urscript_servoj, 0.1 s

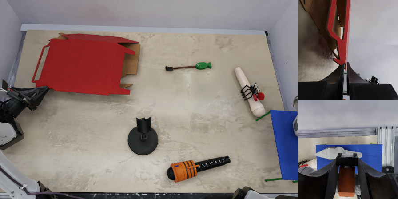R joints -34 78 85 -73 35 51, 201 -517 243, -3 -67 -74, -100 3 2, 37. L joints 35 125 42 74 64 -85, 405 385 80, 87 -49 -6, 7 0 100, 3. Camera 13 10 862, 41 -3 -91, 0 -100 3
servoj([-0.5886, 1.3683, 1.4772, -1.2698, 0.6049, 0.8878]) # right
rq_move(147) # right
servoj([0.6068, 2.1771, 0.7266, 1.2981, 1.1181, -1.4889]) # left
rq_move(247) # left

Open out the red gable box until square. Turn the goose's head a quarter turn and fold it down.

servoj([-0.5832, 1.3200, 1.3963, -1.1767, 0.6601, 0.8745]) # right
rq_move(194) # right
servoj([0.6052, 2.1702, 0.7258, 1.2937, 1.1243, -1.4935]) # left
rq_move(255) # left
